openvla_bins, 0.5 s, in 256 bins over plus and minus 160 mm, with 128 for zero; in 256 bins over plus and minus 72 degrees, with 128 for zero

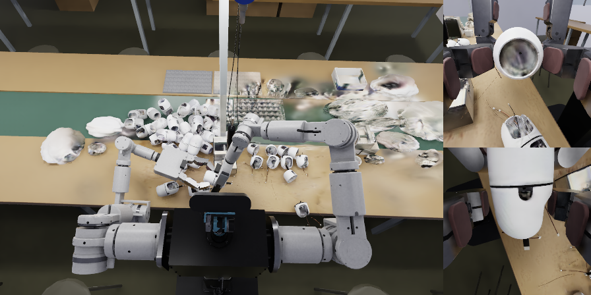R -21 181 1364, -20 46 86, 34 -79 50, 101. L -51 155 1349, 94 35 4, -28 81 -51, 48. Camera 1415, 2 -52 -85

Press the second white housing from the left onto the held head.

128 128 128 128 128 128 255 128 128 128 128 128 128 78
